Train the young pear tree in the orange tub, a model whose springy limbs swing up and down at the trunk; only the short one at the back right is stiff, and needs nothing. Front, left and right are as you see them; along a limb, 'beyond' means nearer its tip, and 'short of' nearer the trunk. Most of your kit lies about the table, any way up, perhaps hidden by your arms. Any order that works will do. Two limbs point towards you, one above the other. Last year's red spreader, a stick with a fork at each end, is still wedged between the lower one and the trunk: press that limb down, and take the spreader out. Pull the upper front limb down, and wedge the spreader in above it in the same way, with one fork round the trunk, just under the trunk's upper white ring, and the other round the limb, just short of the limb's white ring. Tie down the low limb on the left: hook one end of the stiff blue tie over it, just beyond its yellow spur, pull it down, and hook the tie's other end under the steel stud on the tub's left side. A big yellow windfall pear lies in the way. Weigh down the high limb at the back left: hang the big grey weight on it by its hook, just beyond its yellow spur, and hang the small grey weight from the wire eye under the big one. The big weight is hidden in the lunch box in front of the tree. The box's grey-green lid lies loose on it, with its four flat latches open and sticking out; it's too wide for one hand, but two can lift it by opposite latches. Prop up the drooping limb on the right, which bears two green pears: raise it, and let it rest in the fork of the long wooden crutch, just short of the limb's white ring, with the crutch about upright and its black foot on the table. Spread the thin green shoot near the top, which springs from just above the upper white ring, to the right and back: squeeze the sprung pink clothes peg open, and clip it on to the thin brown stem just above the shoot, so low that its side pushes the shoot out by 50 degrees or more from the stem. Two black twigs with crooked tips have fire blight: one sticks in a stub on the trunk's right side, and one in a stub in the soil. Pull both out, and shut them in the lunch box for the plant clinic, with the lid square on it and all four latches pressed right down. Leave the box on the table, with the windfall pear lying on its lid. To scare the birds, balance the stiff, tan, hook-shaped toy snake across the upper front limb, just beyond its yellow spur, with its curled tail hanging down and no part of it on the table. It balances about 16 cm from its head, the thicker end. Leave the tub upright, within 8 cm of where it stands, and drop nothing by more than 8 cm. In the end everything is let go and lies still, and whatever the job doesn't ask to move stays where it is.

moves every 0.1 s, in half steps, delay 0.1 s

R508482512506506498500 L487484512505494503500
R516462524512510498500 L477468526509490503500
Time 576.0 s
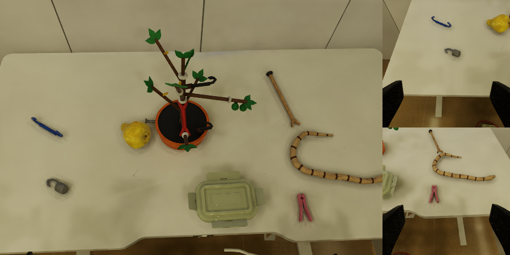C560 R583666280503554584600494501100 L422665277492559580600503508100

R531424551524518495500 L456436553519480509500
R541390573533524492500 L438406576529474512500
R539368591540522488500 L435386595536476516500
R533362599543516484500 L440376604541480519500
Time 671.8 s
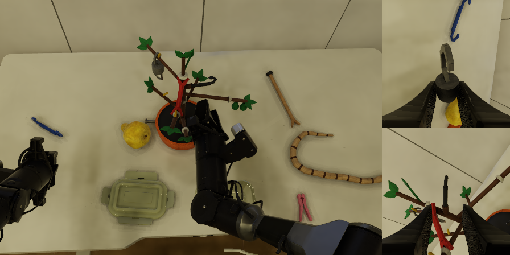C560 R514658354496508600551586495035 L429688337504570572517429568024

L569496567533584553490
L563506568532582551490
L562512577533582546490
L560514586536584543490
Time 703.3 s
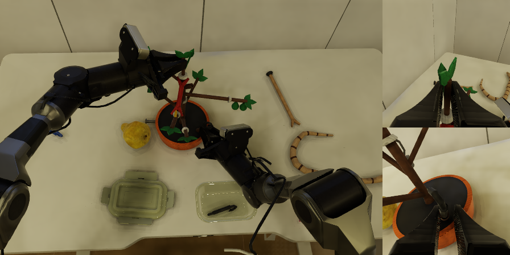C560 R514701365449527581584537541013 L500645373588516545546498411009

R501492502504500501493
R503492503504500499495
R503494503502500499495
R503494503502500499495
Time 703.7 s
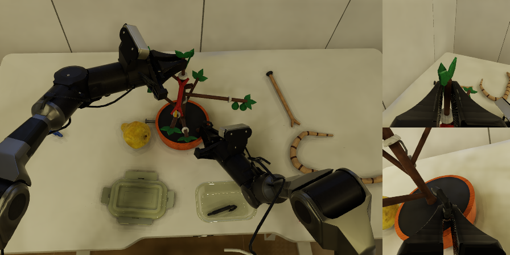C560 R513700365448527581584537541007 L500645373588516545546498411009

R503494503503500501504
R506488505502502499500
R508482506501504497500
R509478503498504494500
R509476503497502490500
R514476498497502490500
R519476494498502492500
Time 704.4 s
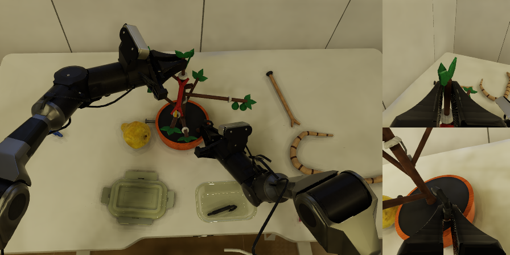C560 R514699365449532580585534540007 L500645373588516545546498411009

R518482497
R520480496
R521478493500502500500
R519480494
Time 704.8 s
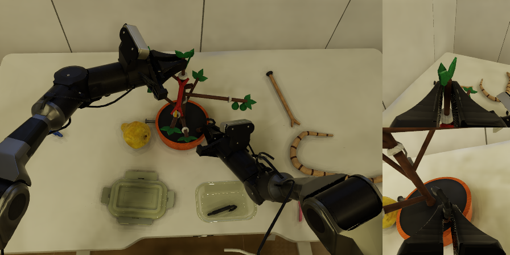C560 R515697364450533580586533539007 L500645373588516545546498411009

R515482495
R506488498
R499494498504498499500
R498494501
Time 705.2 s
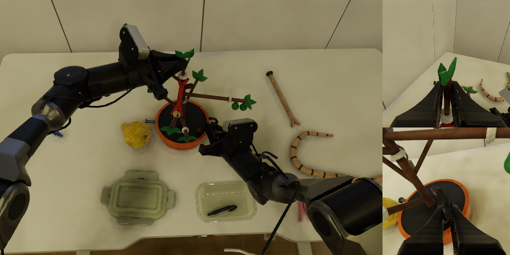C560 R516695364450533580586533539007 L500645373588516545546498411009

R498492501
R500494500
R500492500
R500492500
R500492500
R500492500
R500494500
R500494500
R500494500
R500494500
